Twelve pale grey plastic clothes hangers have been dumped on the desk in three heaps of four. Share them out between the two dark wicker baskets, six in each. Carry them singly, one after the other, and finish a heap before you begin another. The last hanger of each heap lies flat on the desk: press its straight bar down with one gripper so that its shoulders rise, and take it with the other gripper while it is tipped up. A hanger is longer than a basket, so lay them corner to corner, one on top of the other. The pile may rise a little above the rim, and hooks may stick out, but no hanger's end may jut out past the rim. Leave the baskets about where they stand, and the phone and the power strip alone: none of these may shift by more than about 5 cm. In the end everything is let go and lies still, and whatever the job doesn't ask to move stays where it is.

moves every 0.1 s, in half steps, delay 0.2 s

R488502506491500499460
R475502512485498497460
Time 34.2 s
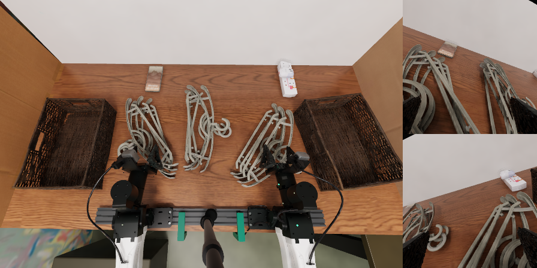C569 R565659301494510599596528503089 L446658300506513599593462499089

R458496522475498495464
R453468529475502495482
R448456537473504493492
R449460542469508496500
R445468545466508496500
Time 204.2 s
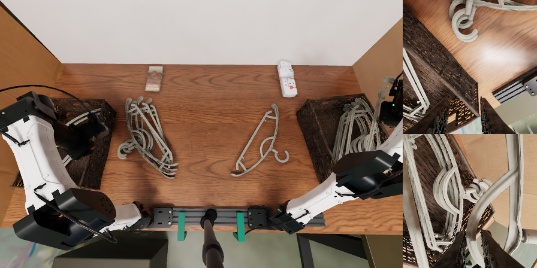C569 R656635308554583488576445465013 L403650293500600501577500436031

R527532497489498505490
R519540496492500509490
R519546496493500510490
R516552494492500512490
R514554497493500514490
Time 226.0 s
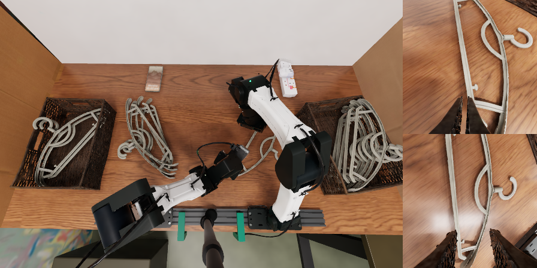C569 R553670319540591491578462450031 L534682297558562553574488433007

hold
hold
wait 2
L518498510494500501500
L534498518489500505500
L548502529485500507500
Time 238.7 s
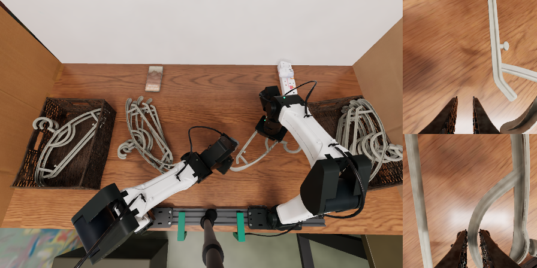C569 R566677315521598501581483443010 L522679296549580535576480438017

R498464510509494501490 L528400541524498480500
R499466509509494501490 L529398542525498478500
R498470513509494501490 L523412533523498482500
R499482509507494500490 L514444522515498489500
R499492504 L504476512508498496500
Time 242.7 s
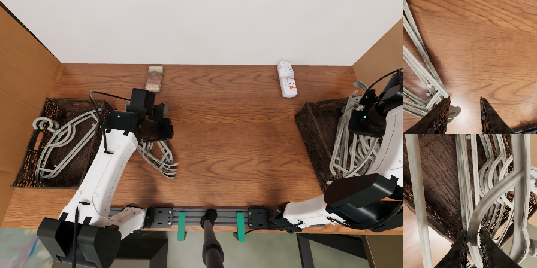C569 R635643306541591504585463463010 L464658312527593525594469512031

R562506499489492502490 L462508505484488501500
R569502499489492502490 L453508504482484502500
R589498501489492502490 L437508510479478502500
R562508502491494503490 L457510506483484503500
R557524505492494509490 L451510507483484503500
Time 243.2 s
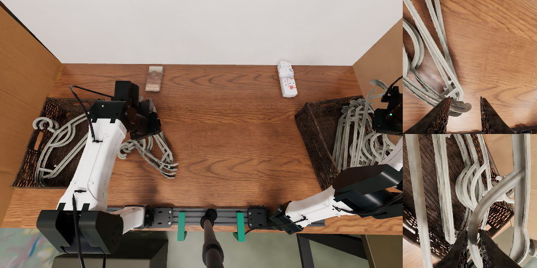C569 R649637304543590501585460467010 L453656314522595521592472527031

R554530506493494514490 L439508507479478505500
R558534508495494514490 L435510509481478506500
R540550508499496516490 L432512511481476506500
R518556510502496518490 L428512509479472505500
R508554510504496519490 L433512509481472506500
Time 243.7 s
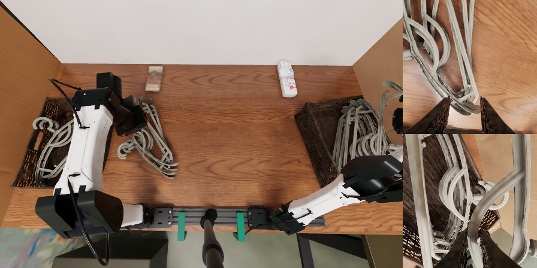C569 R659637304541591498587461470010 L442655316517597516589478540031

R506548509503498517490 L442522506481474506500
R506546509501500513490 L455526505482478505500
R505544511499500512490 L460530502483480503500
R505542511498500510490 L466528501484482501500
R506540509498500510490 L481524496487486501500
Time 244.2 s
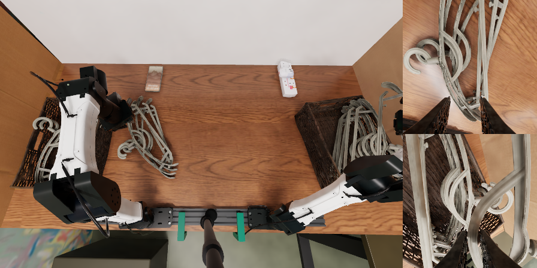C569 R660639304536593501589466470010 L428655320509599512582485555031

R506540509499500509490 L492528497488492499500
R505534506499500509490 L501532496490494498500
R503522502 L505538493488494496500
R502512501 L506542492488494496500
L508548488486496495500
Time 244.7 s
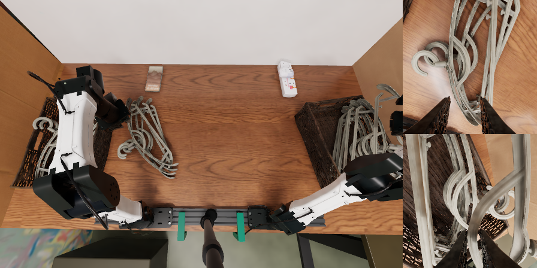C569 R660644305533595501590469471010 L425656321507599512581487558031

L510552485485496494500
R498496499 L510546485485496494500
R500496500 L510540485485496494500
R500496500 L509538487486496495500
R500496500 L509538487486498495500
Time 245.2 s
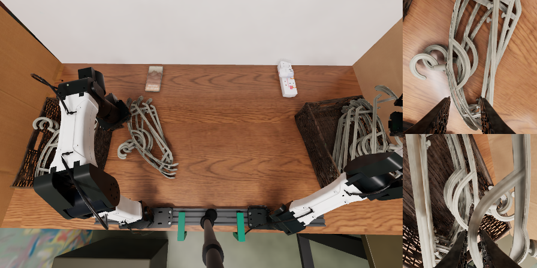C569 R661645305532595500591469471010 L425658321507599512580487558031

R500496500 L510536485486498495500
L510536485486498495500
L506528487489498495500
L505516493492498497500
L504506498
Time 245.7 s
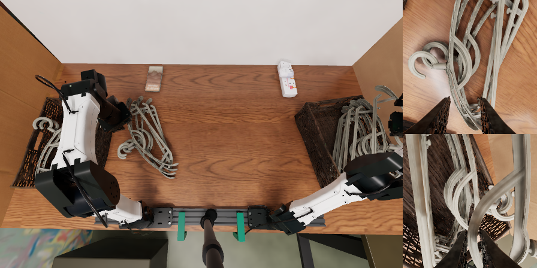C569 R661645305532595500591469471010 L426662320508599508579489560031

L504502498
hold
hold
hold
R501516498504500505490
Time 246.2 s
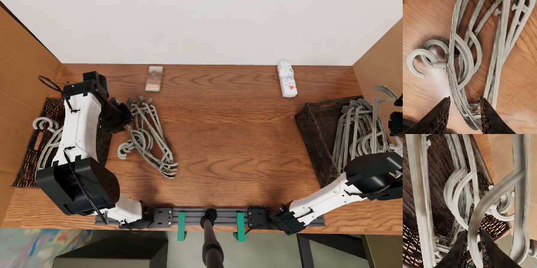C569 R661645305532595500591469471010 L426663320508599507579489561031

R501534496506500512490
R500554493509498518490
R496552492511498520491
R492532494510498517490
R490518498511498512490
R492516502510498510491
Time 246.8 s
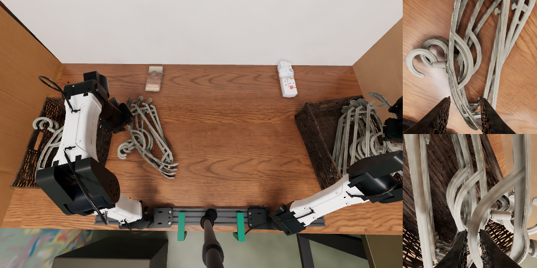C569 R662655304523597502593479469010 L426663319508599507579489561031

R492518502508498510490
R493512500507498507490
R494508501505498506490
R494514498504498508491
R496516499504498508490
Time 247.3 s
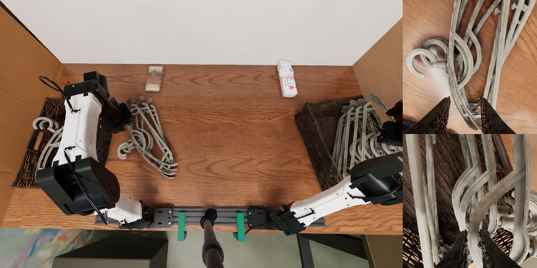C569 R662659304516598506594486469010 L426663319508599507579489561031

R496520499504500508491
R496526499503500509490
R496522499502500508490
R496518499
R496518499
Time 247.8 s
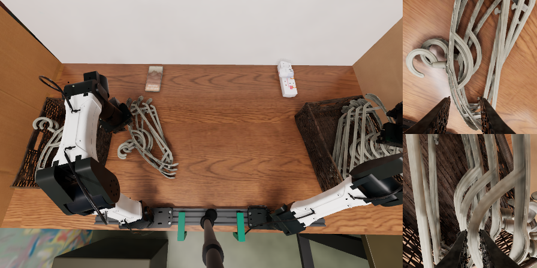C569 R662660303513599509594490469010 L426663319508599507579489561031

R496518499
R496518499
R496518499
R497516501
R498512499
R500508500
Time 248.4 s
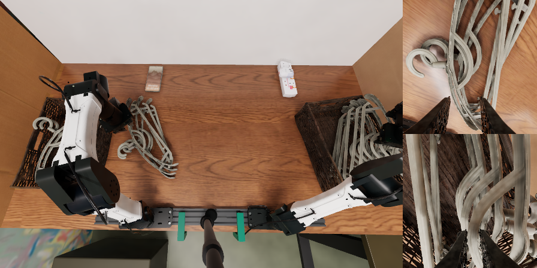C569 R661661303512599509595492469010 L426663319508599507579489561031

R500504500
hold
hold
hold
R500500500498500499522
R500500500498500499522
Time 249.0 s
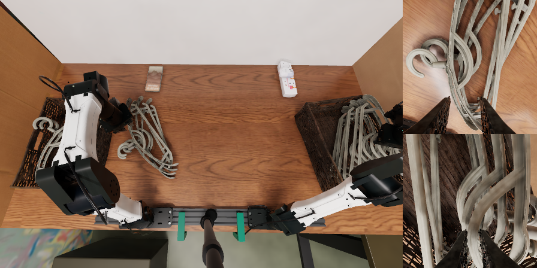C569 R661662304511599509595493469010 L426663319508599507579489561031

R500500500498500499517
hold
hold
hold
R498484499
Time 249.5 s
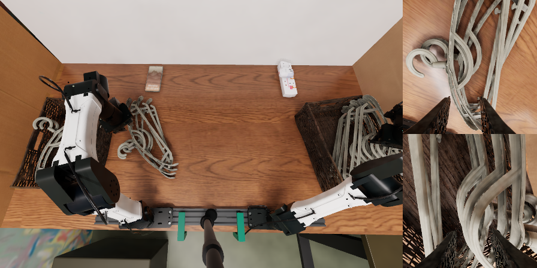C569 R661662304511599509595493469031 L426663319508599507579489561031

R495468497
R489438495503500495500
R485414494508500488500
R454398490515498481500
R424376484520500475500
R414348484523500474500
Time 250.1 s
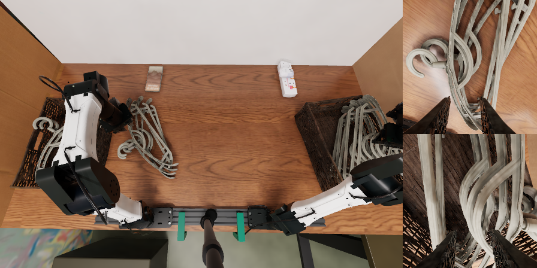C569 R658658302509599508595494469031 L426663319508599507579489561031

R419338497519500479500
R433380498515502486500
R450412502516504484500
R463438497514504487500
R470452494511504491500
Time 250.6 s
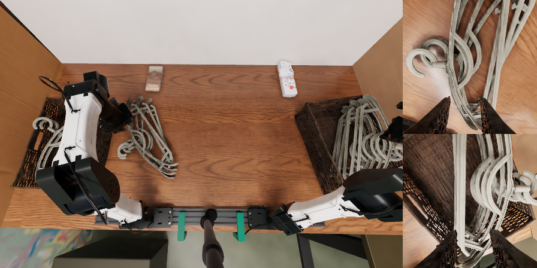C569 R646637300520597517594486470031 L426663319508599507579489561031

R481468496509504494500
R486476500505502496500
R487476501506502495500
R488474499506502495500
R488474499506502495500
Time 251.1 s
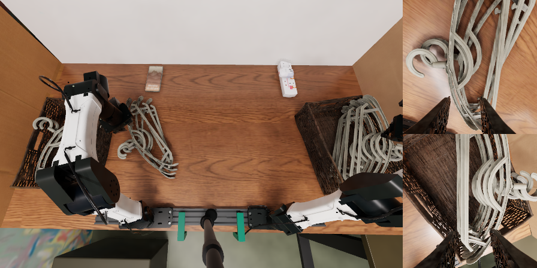C569 R643634299521596518594485468031 L426663319508599507579489561031

R492480497505502496500
R496490499
hold
hold
hold
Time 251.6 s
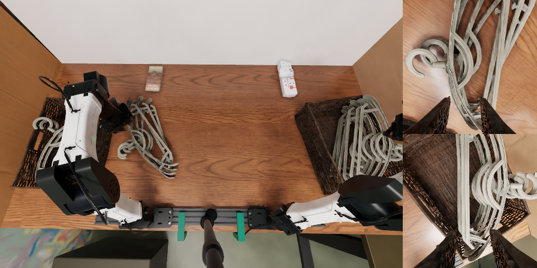C569 R642630299524595521593484467031 L426663319508599507579489561031

L504522501502498494500
L509544501502498490500
L513566502502498487500
L517570504502498487500
L518568503501498488500
L515548503498498489500
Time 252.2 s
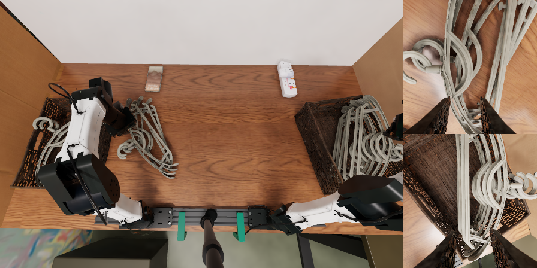C569 R642630299524595521593484467031 L427672319512599508579486560031

L512544504498496492500
L510540507500496493500
L512540504499496494500
L512536504497498493500
L509526504
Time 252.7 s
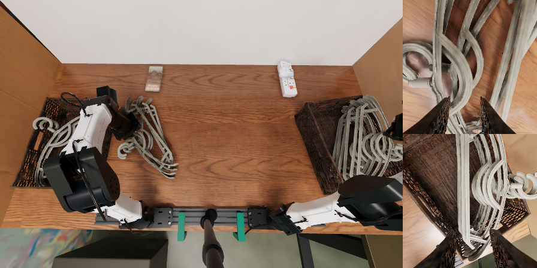C569 R642630299524595521593484467031 L428680320514599508578484561031

L507522505
L507522505
L508524506
L509526504
L509524504
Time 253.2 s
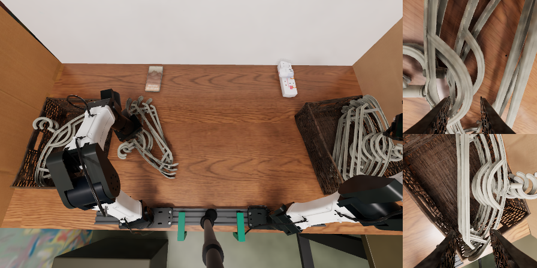C569 R642630299524595521593484467031 L429684320515599507578484561031

L508518503
L505512503
L505510503
L505510503
L505508503
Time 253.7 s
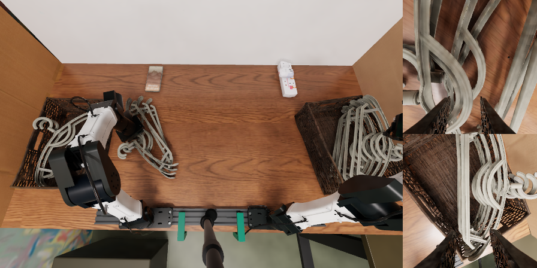C569 R642630299524595521593484467031 L430687320515599507578484561031

L505508503
L503506502
L503504502
hold
hold
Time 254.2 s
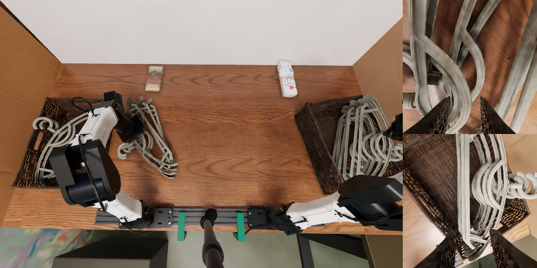C569 R642630299524595521593484467031 L430688320517598507577483562031

hold
hold
L500500500502500501469
L500500500502500501469
L498498499499500502487
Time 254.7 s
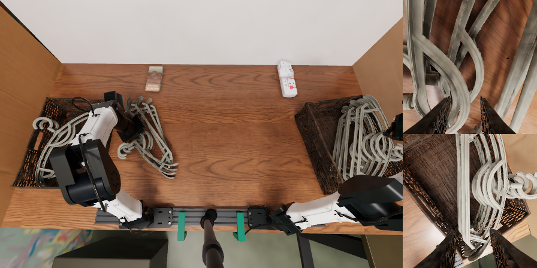C569 R642630299524595521593484467031 L431688320517598507577482562014

L498498499499500502487
L498498499500500500487
L500482500
L500464500
L498436503
L495408514508500503490
L492388526514500505490
L491378530518500505490
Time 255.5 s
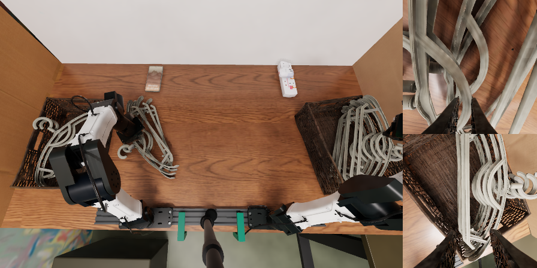C569 R642631299524595521593484467031 L432685317519598500576485563014

L491392528518500505490
L491410523515500506490
L492436519514500505490
L493452517514500505490
L493462514512500504490
